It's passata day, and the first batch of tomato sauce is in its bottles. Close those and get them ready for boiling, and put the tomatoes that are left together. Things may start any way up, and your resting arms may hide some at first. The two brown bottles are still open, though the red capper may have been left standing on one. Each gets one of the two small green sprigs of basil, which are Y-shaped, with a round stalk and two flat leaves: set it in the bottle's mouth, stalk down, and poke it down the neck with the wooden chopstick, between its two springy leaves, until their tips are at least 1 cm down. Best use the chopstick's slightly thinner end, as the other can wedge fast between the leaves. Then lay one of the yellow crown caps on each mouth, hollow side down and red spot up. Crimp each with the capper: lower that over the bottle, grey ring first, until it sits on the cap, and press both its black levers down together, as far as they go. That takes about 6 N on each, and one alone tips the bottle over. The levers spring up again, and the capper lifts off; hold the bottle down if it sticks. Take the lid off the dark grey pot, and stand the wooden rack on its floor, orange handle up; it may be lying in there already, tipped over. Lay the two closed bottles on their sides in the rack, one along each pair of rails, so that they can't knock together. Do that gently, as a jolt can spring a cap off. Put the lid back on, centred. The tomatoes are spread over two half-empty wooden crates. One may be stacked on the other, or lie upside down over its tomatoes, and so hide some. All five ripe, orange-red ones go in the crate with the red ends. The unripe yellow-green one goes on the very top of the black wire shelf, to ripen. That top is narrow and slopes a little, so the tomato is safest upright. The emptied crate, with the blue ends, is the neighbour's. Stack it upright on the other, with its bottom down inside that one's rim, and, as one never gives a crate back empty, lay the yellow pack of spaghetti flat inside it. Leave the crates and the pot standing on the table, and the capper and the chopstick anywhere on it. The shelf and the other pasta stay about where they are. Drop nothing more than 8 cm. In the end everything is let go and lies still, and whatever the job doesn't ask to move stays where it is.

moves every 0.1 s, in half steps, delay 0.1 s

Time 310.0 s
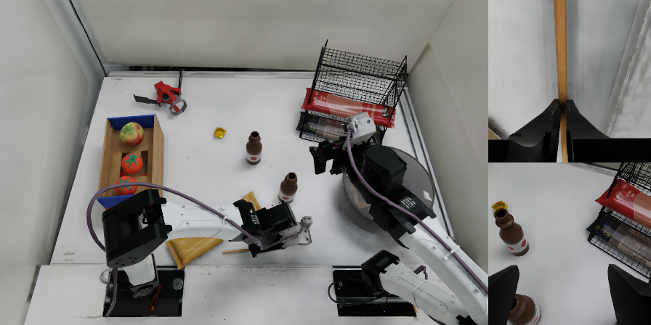C561 R548669358464517592593501537079 L513731310535593509511506401006

L494504498
L494504498
L492504497
L487504498498500506495
L482506495497500508495
L476508493498500510495
L470508491495500514495
L468508490495500514495
L464510489496500517495
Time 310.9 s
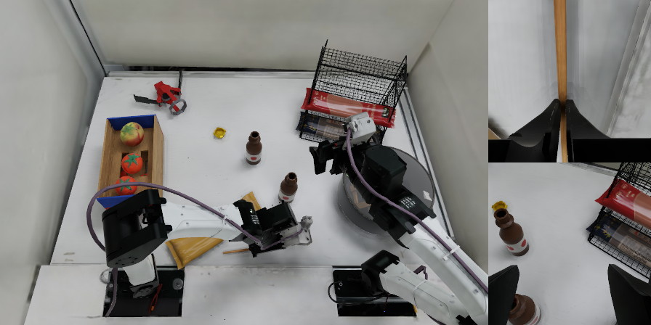C561 R548669358464517592593501537079 L513731310535593509511506401006

L462512488496500517495
L458514487495500518495
L453516487495500521495
L451516486494500523495
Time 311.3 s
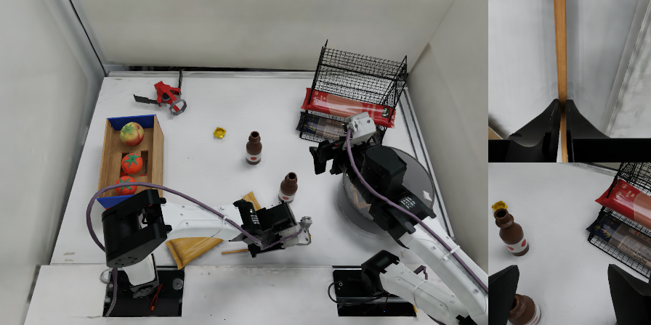C561 R548669358464517592593501537079 L512731310534594509511506401006

L453522487495500521495
L455528488493500520495
L455534488493500520495
L455540488493500520495
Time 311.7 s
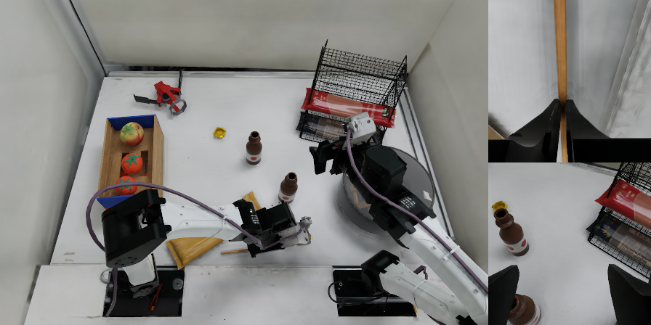C561 R548669358464517592593501537079 L512731310534594509511505401006

L456544486493500520495
L457548485493502520495
L457548485493502520495
L455546483493502520495
L459542486495500518495
L460538487495500518495
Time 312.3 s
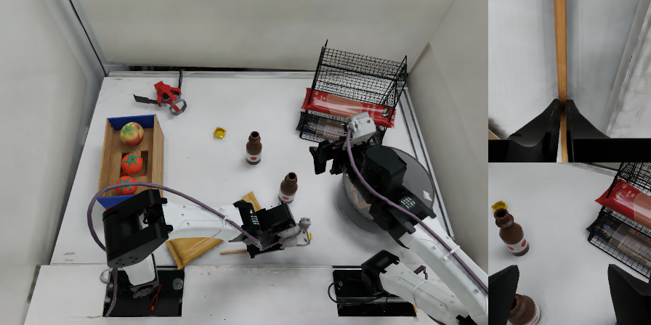C561 R548669358464517592593501537079 L511732310533594508510505401006

L462536488495500518495
L462536488495500518495
L462536488495500518495
L462536488495500518495
L462536488495500518495
L464534489496500517495
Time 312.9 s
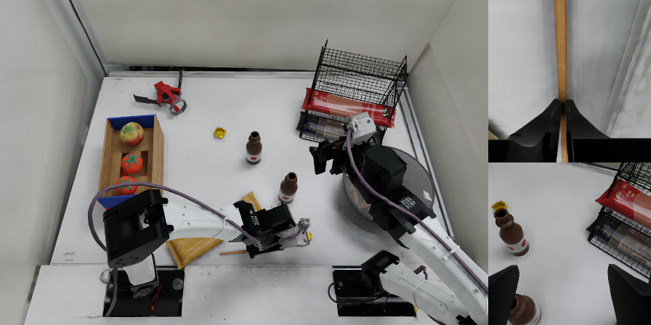C561 R548669358464517592593501537079 L511733309532594508510505401006

L500500500500500500495
hold
L498498499
hold
L498496499
L498494499
L497492498
L497490498
L496488499
L496488499
L496488499500500500525
L496488499500500500525
L497488498500500500522
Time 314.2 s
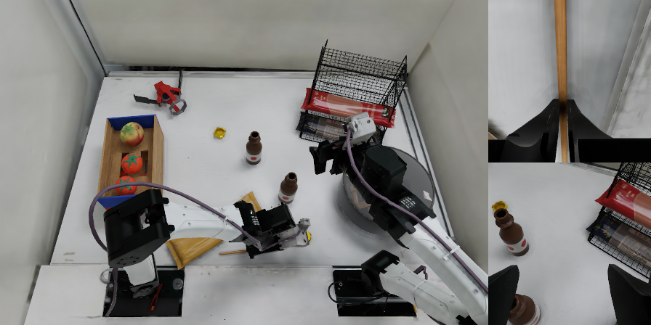C561 R548669358464517592593501537079 L511733309532594508510505401018

L497488498
L497488498
L497488498
L497488498
L496476499
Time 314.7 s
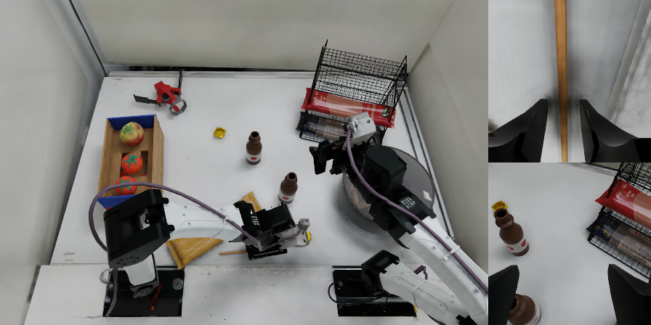C561 R548669358464517592593501537079 L511733309531595508510505401030

L496464499
L496454499
L498446499
L502456501
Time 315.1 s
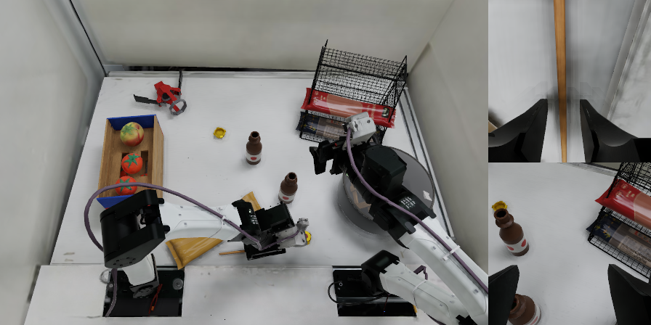C561 R548669358464517592593501537079 L509731309530595508510505401030

L500468500
L500480500
L501484498
L504484501
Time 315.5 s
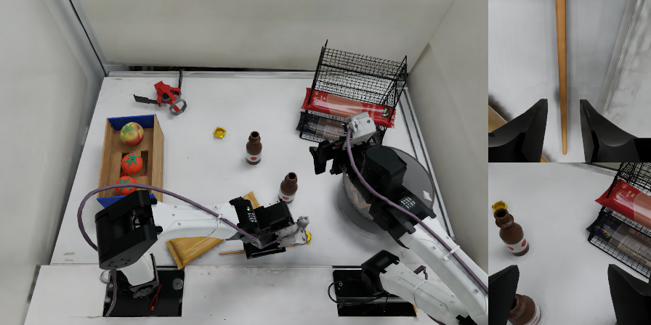C561 R548669358464517592593501537079 L509728309530595508510505401030

L506484502
L506484502
L506484502
L506484502
L506484502
L506484502
L507484500
L507486500
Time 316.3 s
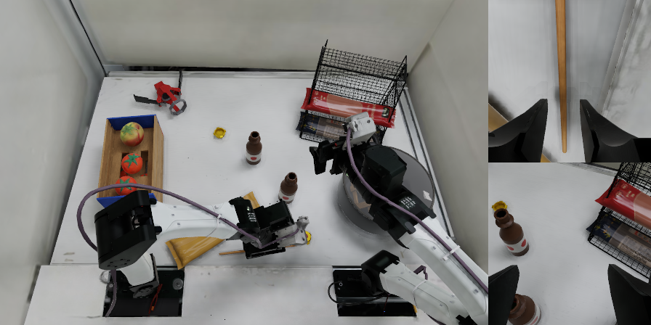C561 R548669358464517592593501537079 L509727309530595508510505401030

L504492501
hold
hold
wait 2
R514496500497506498500 L514488500501496498532
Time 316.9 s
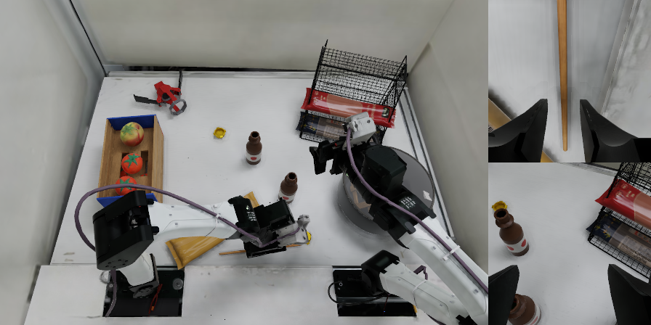C561 R548669358464517592593501537079 L509726309531595508510505401030

R530494499492510497500 L526478501502492494532
R554486496486518495500 L549464507504484488523
R574476496481524496500 L563460508506476485500
R566478493481522496500 L556468507505476489500
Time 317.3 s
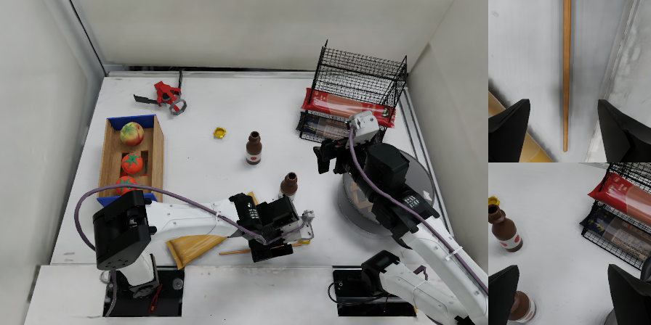C561 R552669358469521593595500532079 L514721310536593511514506401062

R568486487476522496500 L564478510505472486500
R569498482470522494500 L568490514502468487500
R566502483470520494500 L564498513504470488500
R566498483472520495500 L576494517504468483500
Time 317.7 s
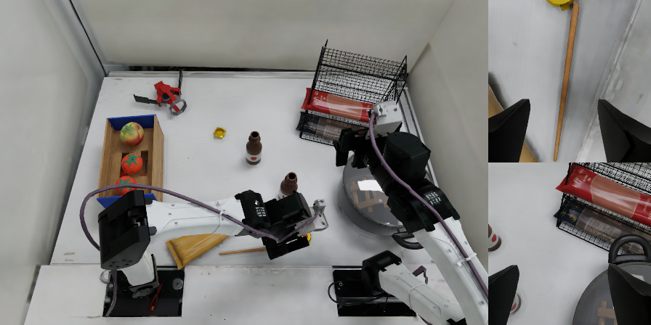C561 R563662358482527594598500519079 L523714311542589517526506404062

R558508484469518495500 L577494515505470479500
R555510485469516495500 L578494518505470479500
R536508486478510497500 L558500514504478483500
R526510487482506497500 L551512514504482488500
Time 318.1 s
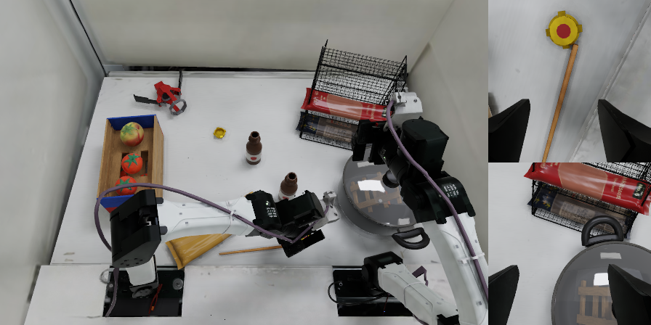C561 R572661357493538592600500508079 L533712313547585524538505408062

R518508488485504497500 L545522512502484490500
R519502491487504498500 L545528512503486492500
R516496494491504499500 L542528510503488492500
R513500495492502497500 L536522508503490492500
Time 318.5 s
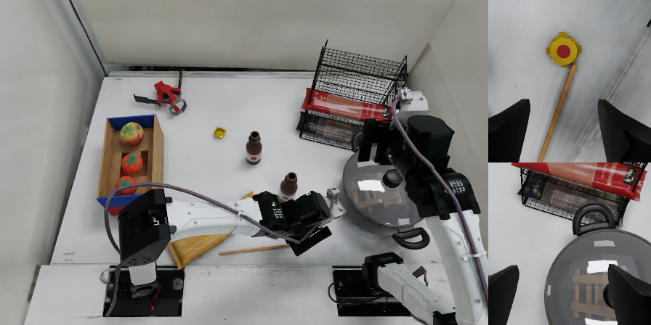C561 R576661356497543590600499504079 L537714314548583527544504410062

R508502496494500498500 L530520509503492492500
R504500498 L526522511505494493500
L524528512503496495500
R502496501 L519532511
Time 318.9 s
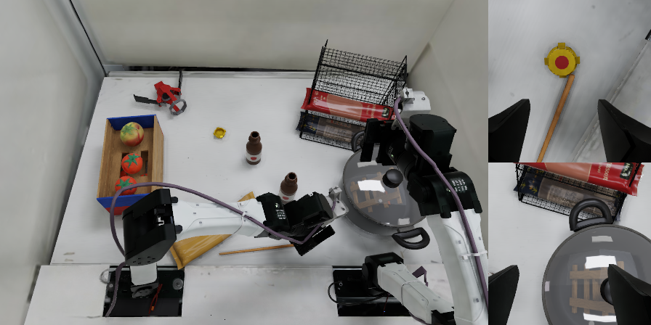C561 R577661355498545589600499503079 L539714315550582528545503411062

R502496501 L515532510
R502496501 L511530508
R502496501 L507528507
R503496500 L505528506
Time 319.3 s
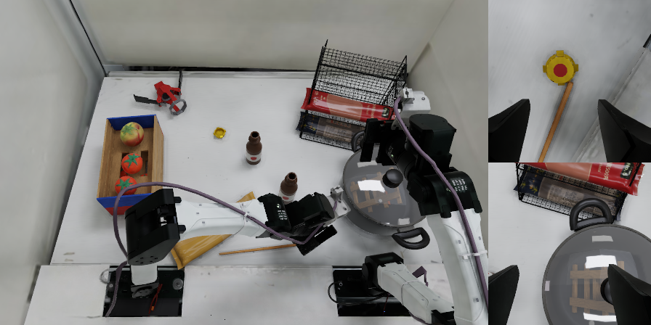C561 R577662355498545589600499503079 L541715315551581529546503411062

R503496500 L504528505
R502496501 L504528505
R502498501 L504528505
L504528505
L504528505
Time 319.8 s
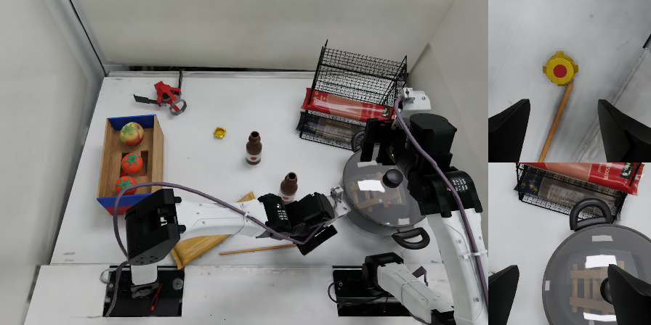C561 R577661355497545589600500503079 L541715315551581529546503411062

L501528506
L498522503
L496512502
hold
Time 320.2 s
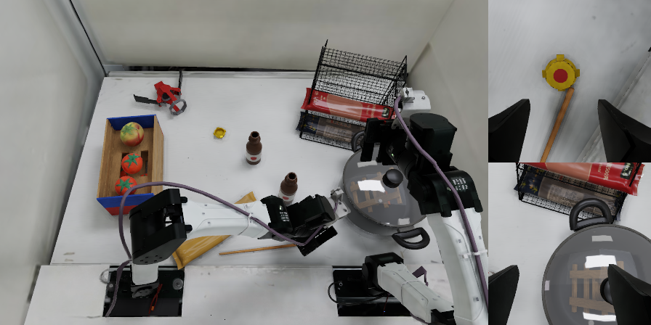C561 R577661356497546589600499503079 L542718316551581529546504411062

hold
L497504500
L497504500
L497504500
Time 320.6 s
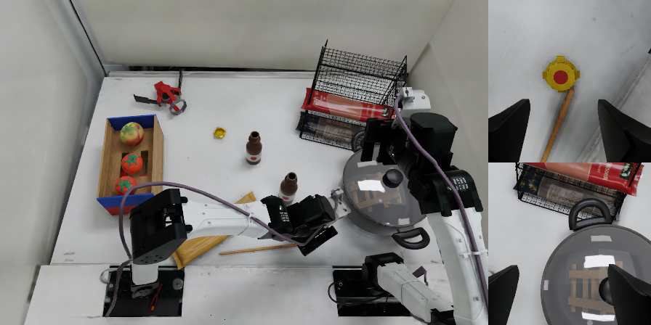C561 R577661356497546589600499504079 L542718316551581530546504411062

L497504500
L497504500
L497504500
L497504500
L497504500
L498502499
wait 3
L503512502
L505524506
L509536509502498501500
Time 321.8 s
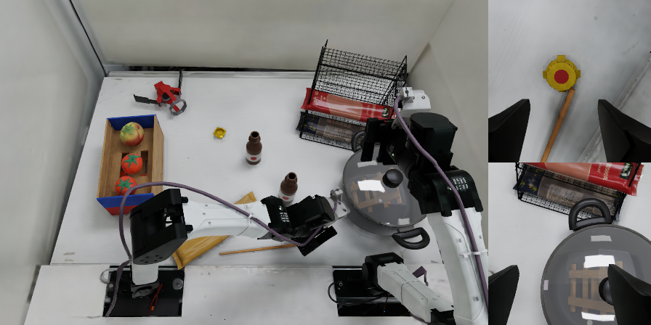C561 R577661356497546589600499504079 L542719316550581530547504412062

L509540509
L511534508
L511522508
L511516508
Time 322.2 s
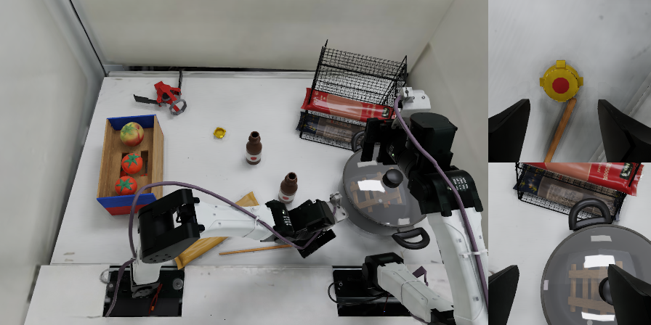C561 R577661356497546589600499504079 L542726316549582530547505412062

L510512510
L509514509
L508514510
L506514509
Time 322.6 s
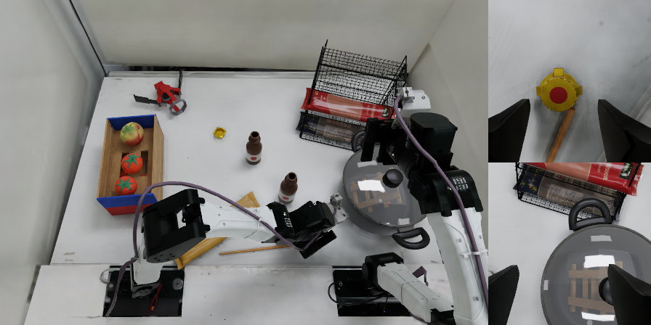C561 R577661356497546589600499504079 L544729317549581530547504412062

L506512509
L504508508
L503504507
L501500506
